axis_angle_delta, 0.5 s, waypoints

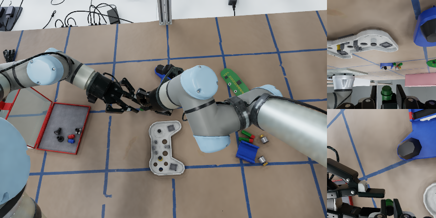R 496 78 144, 23 51 -83, -35 -75 -56, 13. L 504 108 130, -37 -82 -44, 91 -42 0, 30. Camera 171 -12 823, 42 4 -91, -3 -100 -6

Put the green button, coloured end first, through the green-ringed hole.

right position: 0.0 0.0 0.0; rotation: -0.84 0.54 -0.02 0.4; gripper: 0.0
left position: 0.8 1.5 2.1; rotation: 0.10 0.88 -0.47 0.3; gripper: 3.0
